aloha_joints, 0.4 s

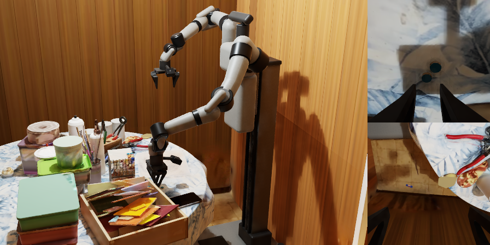R joints -87 94 -89 -136 4 32 -68, 284 -266 314, 0 0 -100, 100 1 0, 89. L joints -37 25 -38 -58 -93 -65 -37, 467 216 29, 0 0 -100, -7 100 0, 28. Camera 876 1781 889, -30 -89 -34, -95 32 0
[-0.642, 0.431, -0.658, -1.018, -1.618, -1.127, -0.649, 0.31, -1.522, 1.632, -1.549, -2.366, 0.066, 0.556, -1.187, 0.99]

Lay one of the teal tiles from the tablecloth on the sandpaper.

[-0.640, 0.425, -0.656, -1.014, -1.623, -1.127, -0.646, 0.31, -1.522, 1.632, -1.549, -2.366, 0.066, 0.556, -1.187, 0.99]
